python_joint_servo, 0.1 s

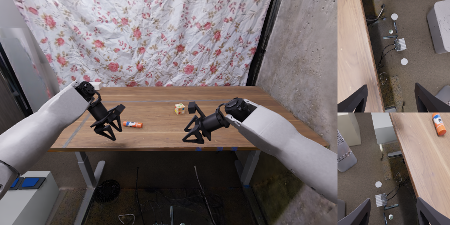R joints -55 -37 52 91 -31 -42 52, 662 -8 137, 17 77 -62, 98 -21 1, 57. L joints 63 44 -51 -67 3 7 98, 699 280 109, -11 -49 -87, -98 21 1, 58. Torso joints -380. Base. Camera 150 59 549, 85 0 -52, 0 -100 0
right.servo_j([-0.968, -0.651, 0.904, 1.593, -0.549, -0.739, 0.905])
right.gripper.move(0.057)
left.servo_j([1.106, 0.763, -0.882, -1.161, 0.055, 0.115, 1.709])
left.gripper.move(0.058)
torso.move(-0.380)
base.move(0.000, 0.000, 0.000)

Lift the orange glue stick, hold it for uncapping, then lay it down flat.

right.gripper.move(0.058)
base.move(0.010, 0.000, 0.000)
